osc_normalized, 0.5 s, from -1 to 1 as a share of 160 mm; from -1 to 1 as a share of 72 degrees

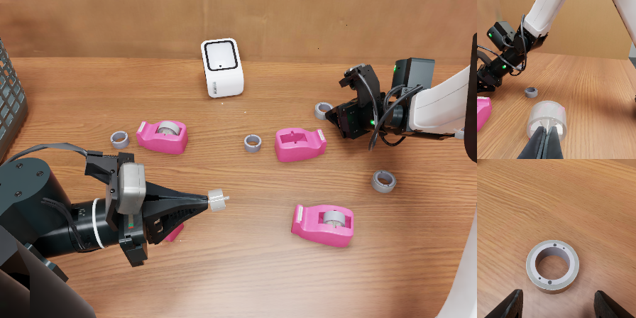R 525 -236 30, 69 43 -58, 52 -85 -1, 46. L 198 25 180, 25 -97 -1, -97 -25 2, 3. Camera -22 -31 545, 63 1 -78, 2 -100 0

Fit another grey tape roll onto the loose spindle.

[0.006, 0.001, 0.005, -0.001, 0.002, 0.004, 0.11, 0.000, 0.000, 0.000, 0.000, 0.000, 0.000, 1.00]
